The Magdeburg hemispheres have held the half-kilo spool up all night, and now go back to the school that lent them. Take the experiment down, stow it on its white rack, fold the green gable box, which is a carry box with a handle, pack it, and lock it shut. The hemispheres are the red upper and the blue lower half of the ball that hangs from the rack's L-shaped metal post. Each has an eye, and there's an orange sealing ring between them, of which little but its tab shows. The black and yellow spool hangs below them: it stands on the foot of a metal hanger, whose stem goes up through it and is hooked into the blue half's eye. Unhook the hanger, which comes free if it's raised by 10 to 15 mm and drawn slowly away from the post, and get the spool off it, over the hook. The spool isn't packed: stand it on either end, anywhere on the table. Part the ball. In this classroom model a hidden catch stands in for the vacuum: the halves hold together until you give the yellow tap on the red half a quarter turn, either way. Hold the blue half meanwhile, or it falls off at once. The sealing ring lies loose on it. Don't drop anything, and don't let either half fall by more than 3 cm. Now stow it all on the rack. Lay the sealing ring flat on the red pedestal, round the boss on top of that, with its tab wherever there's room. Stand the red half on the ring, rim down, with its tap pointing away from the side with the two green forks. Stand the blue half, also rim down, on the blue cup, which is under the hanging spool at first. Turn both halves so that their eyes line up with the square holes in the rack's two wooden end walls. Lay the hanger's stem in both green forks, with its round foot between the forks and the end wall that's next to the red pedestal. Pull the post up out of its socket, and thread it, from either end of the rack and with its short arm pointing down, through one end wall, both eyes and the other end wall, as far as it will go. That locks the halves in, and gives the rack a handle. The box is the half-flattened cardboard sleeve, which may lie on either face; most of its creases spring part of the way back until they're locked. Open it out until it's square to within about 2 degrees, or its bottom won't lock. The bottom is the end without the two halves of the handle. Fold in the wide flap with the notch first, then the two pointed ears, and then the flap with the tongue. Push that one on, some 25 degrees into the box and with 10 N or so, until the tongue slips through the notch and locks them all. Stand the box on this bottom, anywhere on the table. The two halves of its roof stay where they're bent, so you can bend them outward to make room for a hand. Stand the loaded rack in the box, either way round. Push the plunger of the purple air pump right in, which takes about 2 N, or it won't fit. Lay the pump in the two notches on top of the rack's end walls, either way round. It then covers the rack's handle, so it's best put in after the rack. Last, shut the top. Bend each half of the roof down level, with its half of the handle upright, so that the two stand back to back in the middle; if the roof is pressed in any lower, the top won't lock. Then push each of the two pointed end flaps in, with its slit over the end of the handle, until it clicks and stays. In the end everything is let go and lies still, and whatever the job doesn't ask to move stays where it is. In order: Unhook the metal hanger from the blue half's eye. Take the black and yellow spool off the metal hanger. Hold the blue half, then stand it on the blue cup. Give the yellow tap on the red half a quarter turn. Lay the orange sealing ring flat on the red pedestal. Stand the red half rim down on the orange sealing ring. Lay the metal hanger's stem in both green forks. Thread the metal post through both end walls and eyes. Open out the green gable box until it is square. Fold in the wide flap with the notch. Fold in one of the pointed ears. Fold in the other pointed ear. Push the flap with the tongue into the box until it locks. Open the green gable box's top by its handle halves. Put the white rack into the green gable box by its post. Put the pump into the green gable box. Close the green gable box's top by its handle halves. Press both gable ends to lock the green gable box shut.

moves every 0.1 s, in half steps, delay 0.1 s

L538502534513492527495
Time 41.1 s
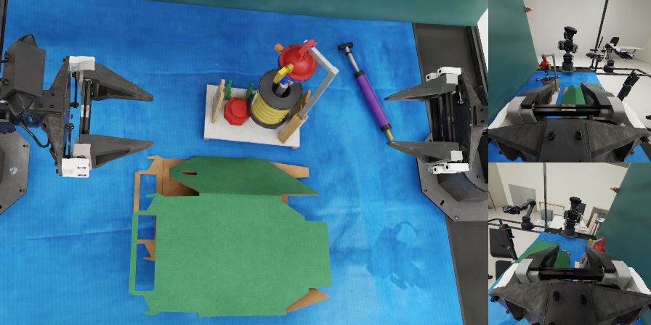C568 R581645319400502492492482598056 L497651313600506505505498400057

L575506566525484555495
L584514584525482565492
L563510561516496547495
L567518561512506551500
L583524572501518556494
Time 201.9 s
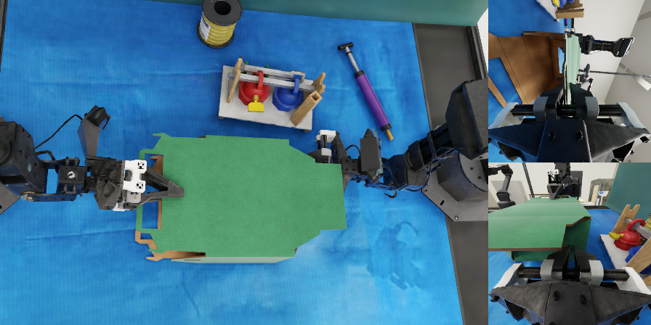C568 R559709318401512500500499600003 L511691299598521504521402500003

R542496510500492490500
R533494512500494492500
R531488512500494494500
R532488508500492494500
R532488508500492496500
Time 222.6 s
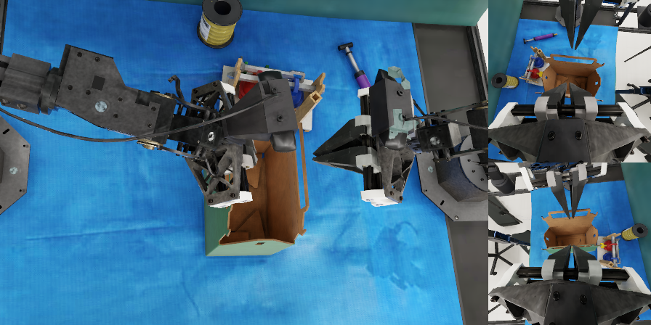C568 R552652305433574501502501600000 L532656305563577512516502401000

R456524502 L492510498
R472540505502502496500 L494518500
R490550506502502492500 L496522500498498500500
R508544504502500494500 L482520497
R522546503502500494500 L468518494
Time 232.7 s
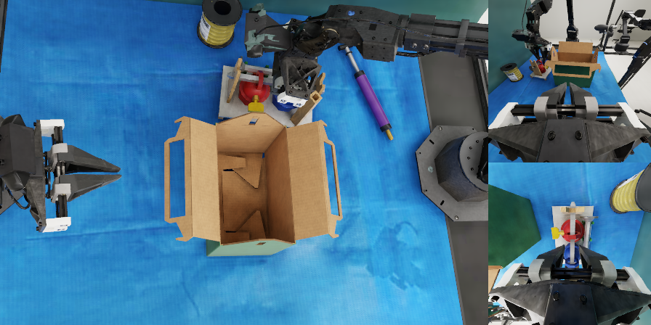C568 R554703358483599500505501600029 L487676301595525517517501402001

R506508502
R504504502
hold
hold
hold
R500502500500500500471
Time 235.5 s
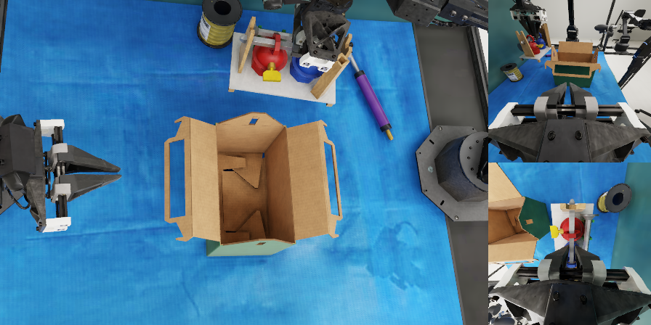C568 R554667358486599499505502600009 L487676301595525517517501402001

R498388500504502508492
R500402500504500508492
R498420494502502506492
R495434488502506504492
R492462468502520502492
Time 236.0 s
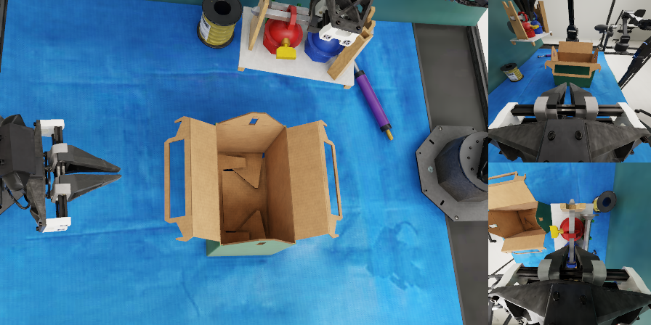C568 R555650358485599499507502600009 L487676301595525517517501402001

R490486449500532500492
R481486435502536504492
R477484431502538506492
R479482433504540506492
R479480437504540506492
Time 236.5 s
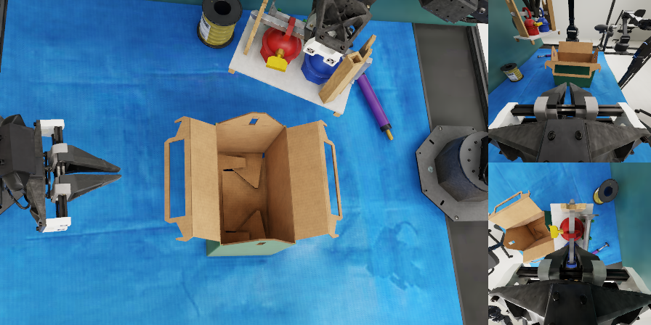C568 R552649347487599504538501593009 L487676301595525517517501402001

R479480437504540506492
R479482439502542506492
R479484439502542506492
R479484437502542506492
R479486437504542504492
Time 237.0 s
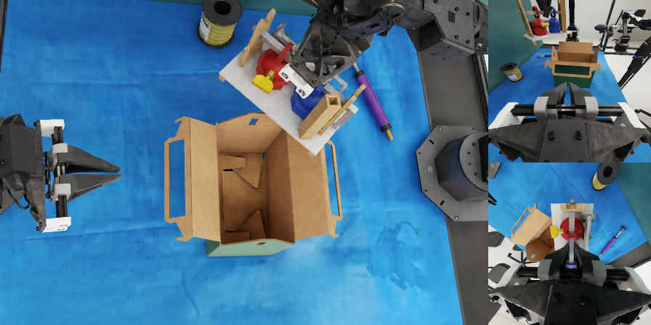C568 R549649333489599509568501574009 L487676301595525517517501402001

R479484437504540504492
R481484435502540504492
R481484437502542506492
R483484437502542506492
R483484437502542506492
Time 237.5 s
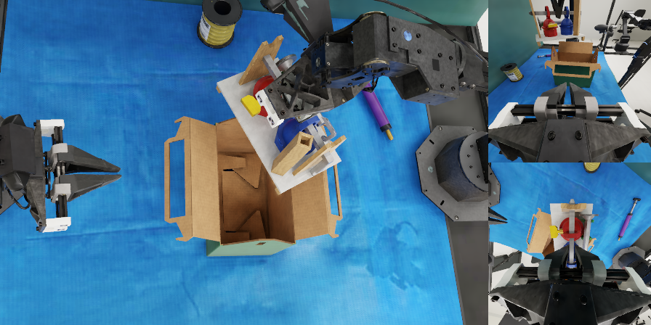C568 R545649320493599513589500546009 L487676301595525517517501402001

R485484441502538506492
R487484447502534506492
R488482459502528506492
R492486468502522504492
R495488474502518502492
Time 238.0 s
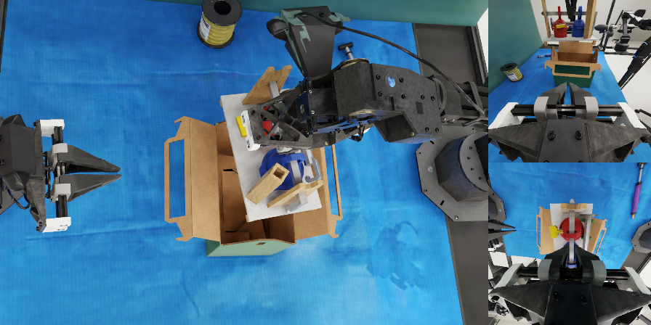C568 R542649309496599515598500522009 L487676301595525517517501402001

R497488478502516502492
R497488480502514502492
R499488478502512504492
R499488480502512504492
R499486484502510504492
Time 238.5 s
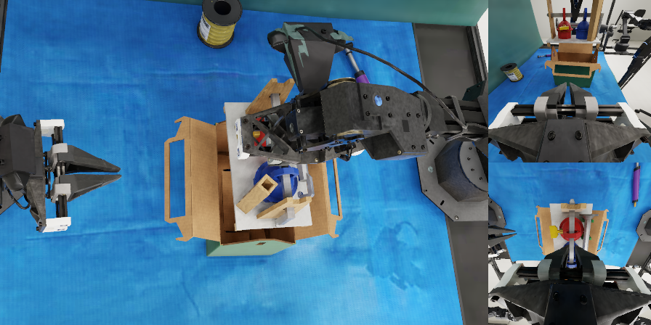C568 R541650305500599515599499510009 L487676301595525517517501402001

R500486492502506504492
R502488500504502502492
R502486502
R502486500
R502484498
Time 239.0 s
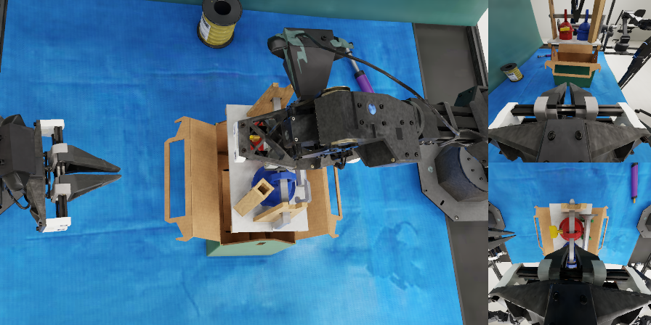C568 R541651305501599516600497508009 L487676301595525517517501402001

R502484498
R502484498
R502484498
R502484498
R502488498
R502490500
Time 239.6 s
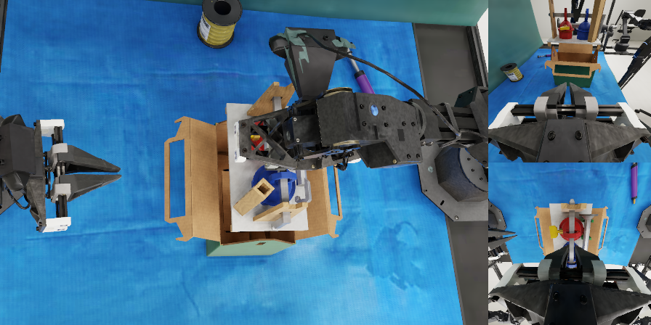C568 R541650305500598517600498508009 L487676301595525517517501402001

R502490500
R502492502
R502492500
R502494500
R502496498
R502496500
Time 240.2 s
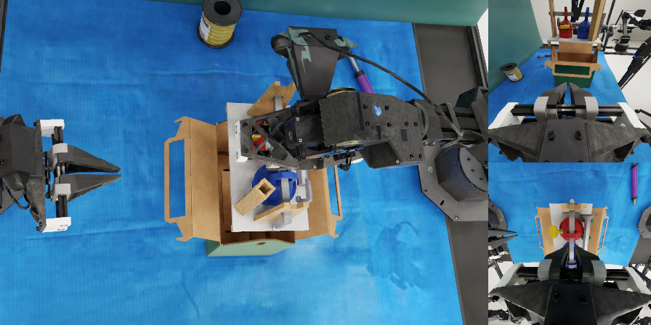C568 R541649305500598517600499508009 L487676301595525517517501402001

hold
hold
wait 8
R500510502498502498492
R502520504498504496492
R502524506498504494492
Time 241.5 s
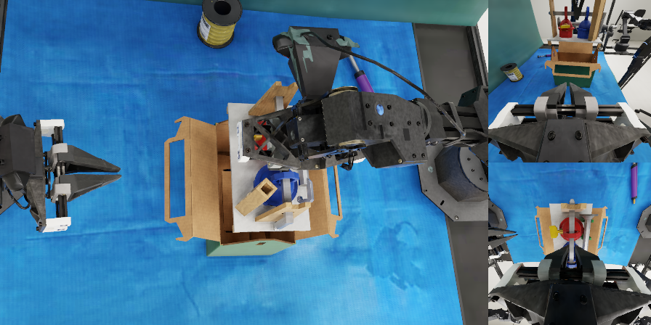C568 R542650304501599517600498508009 L487676301595525517517501402001

R502524508496504494492
R502532506498504496492
R502538504
R500540506
R500542506
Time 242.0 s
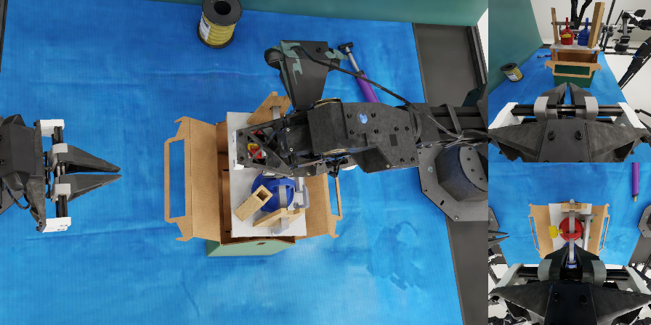C568 R542657304503599516600496507009 L487676301595525517517501402001

R500544506
R498542506
R498538506
R498536506
R500532506498502502492
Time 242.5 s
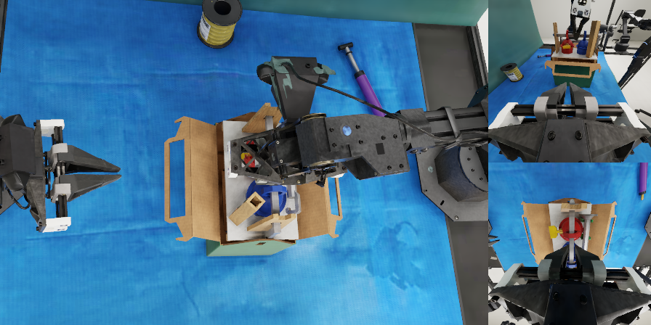C568 R542666304503599516600496507009 L487676301595525517517501402001

R500528506
R500528508
R498528508
R500530508
R500532508
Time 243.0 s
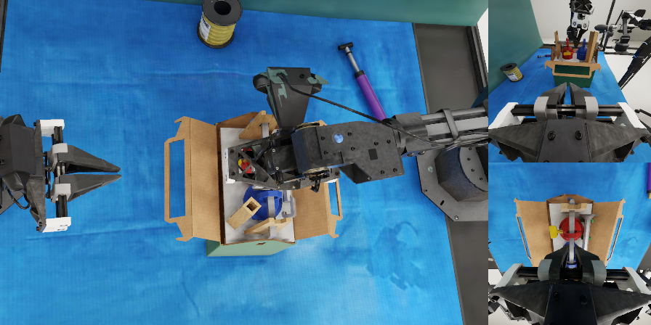C568 R542673304502599515600496508009 L487676301595525517517501402001

R500536508
R500540506
R498546506
R498550508
R500552508
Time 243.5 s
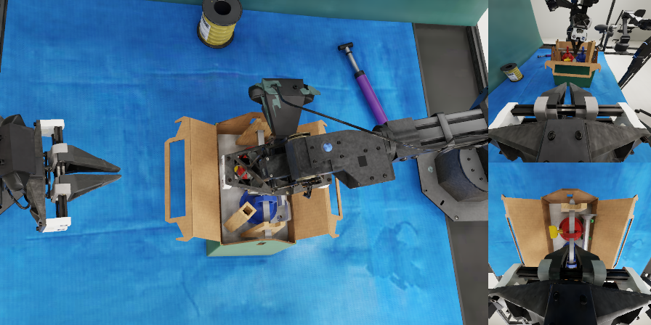C568 R543681304502599515600497508009 L487676301595525517517501402001

R500554508
R500558508
R500560508
R500562506
R498564508502504494492
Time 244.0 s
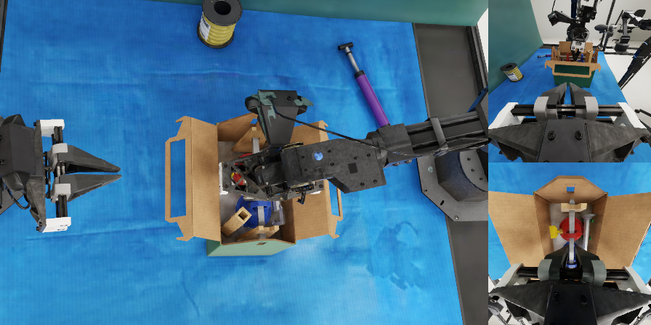C568 R543690304500599515600499508009 L487676301595525517517501402001

R500562508502502494492
R502560508502502494492
R500554508500504494492
R502550508500504494492
R502548510502504494492
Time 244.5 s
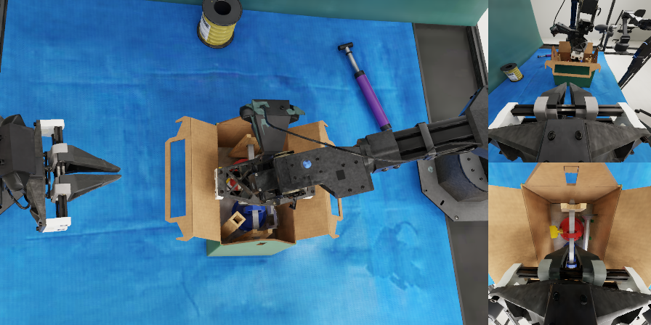C568 R542698304500599515600499508009 L487676301595525517517501402001

R502544508
R502538508
R499528512
R499522518500504496492
R499522518
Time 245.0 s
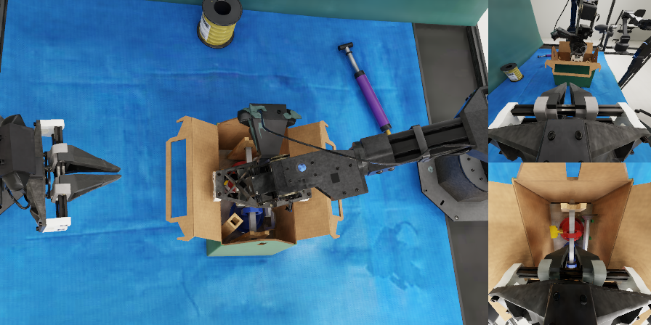C568 R542700304500599515600499507009 L487676301595525517517501402001

R501522520
R499518514
R498514508500500498492
R498516508
R498516508
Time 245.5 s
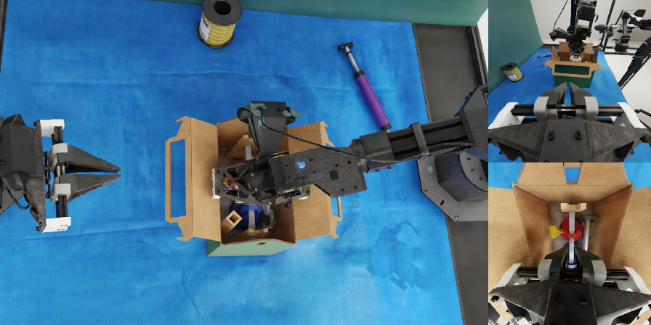C568 R542701305499599514600499507009 L487676301595525517517501402001

R502514508
R502516508
R502516508
R502514508
R500514506
R502512506
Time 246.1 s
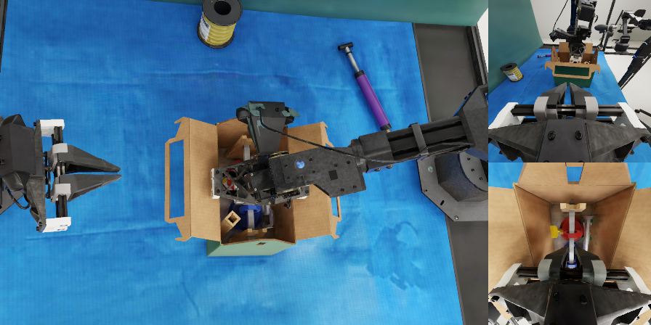C568 R542701305500599515600499507009 L487676301595525517517501402001

R500508506
R500504502
R500504502
hold
hold
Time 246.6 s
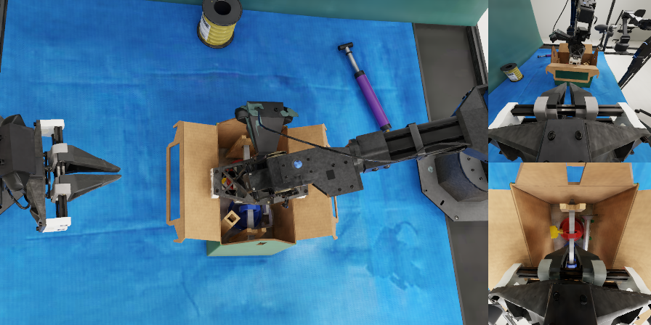C568 R542702305500599515600498507009 L487676301595525517517501402001

hold
hold
hold
hold
hold
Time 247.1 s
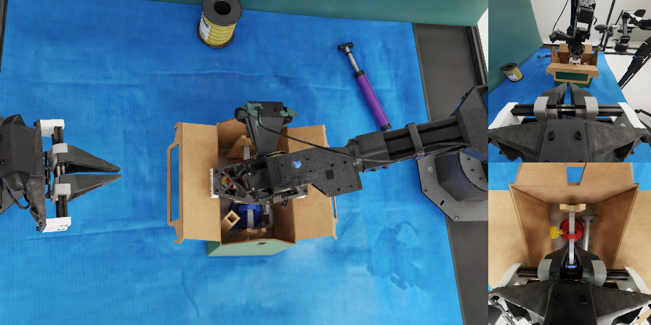C568 R542702305501599515600498507009 L487676301595525517517501402001

hold
R500498504
R500496508500502500492
R498496510
R498496510
R498496504
R500498500
R500498502500500500516
R500498502500500500516
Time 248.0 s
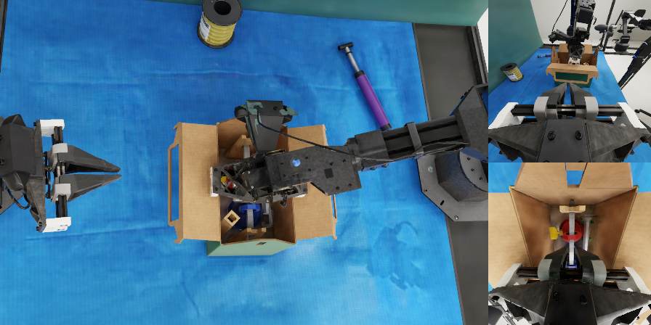C568 R542702306501599515600498507011 L487676301595525517517501402001

R500496502500500500512
hold
R500496496
R500496496
R498496496
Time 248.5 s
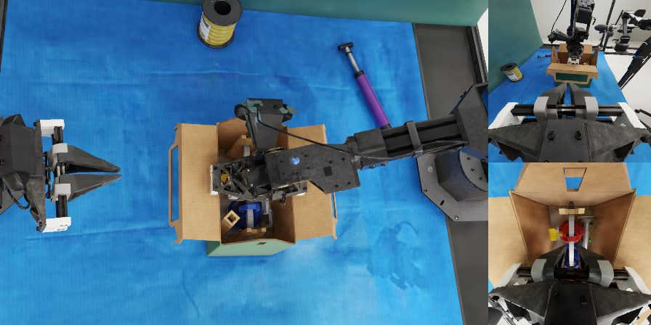C568 R542702307502599515600497506023 L487676301595525517517501402001

R498496496
R496496496
R494472496500500504500
R492448496
R492426496
R492408496500500506500
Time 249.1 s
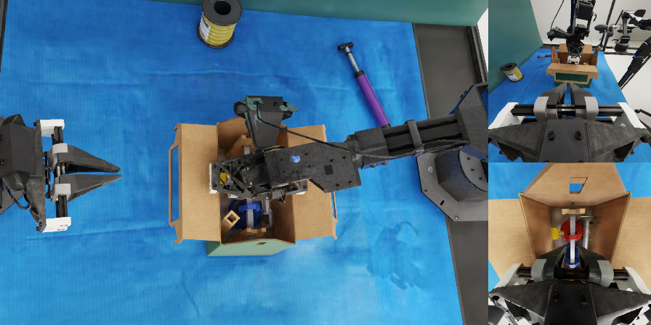C568 R541697307502599515600497506023 L487676301595525517517501402001

R498386494498498506500
R502370492498498506500
R512374501498492502500
R522386507500484498500
R543428524498456490500
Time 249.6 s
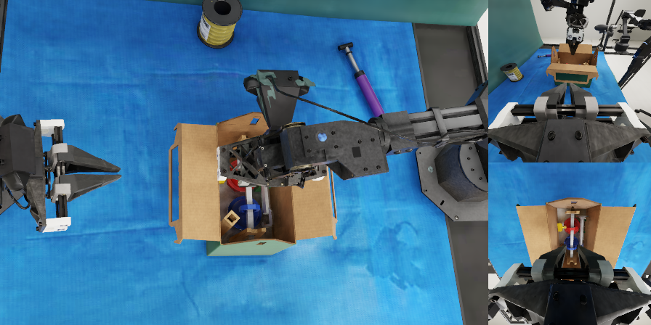C568 R542675307502599515599496511023 L487676301595525517517501402001

R558460535495432486500
R568484547495418486500
R570494551493412490500
R568500549492410492506
R568506549492410492506
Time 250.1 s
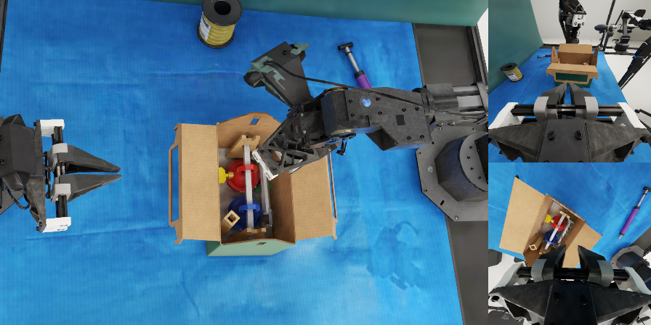C568 R555671316504599513570488570025 L487676301595525517517501402001

R568510547492412494505
R568514547492412496500
R568516547492414496500
R566522545494414496500
R566526545494416498500
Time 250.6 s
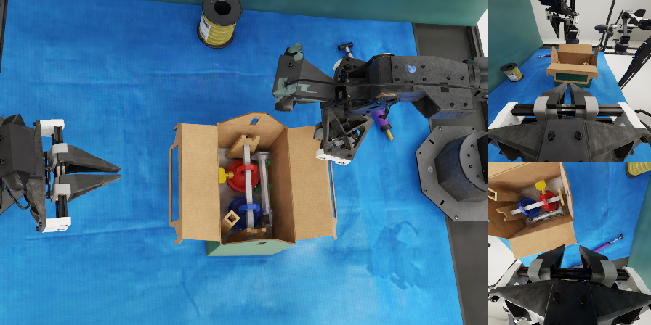C568 R569673328501600509504491599030 L487676301595525517517501402001

R566530545496416498500
R566534545496420498506
R566538543498420498506
R568542543498422496505
R566544543498422496500
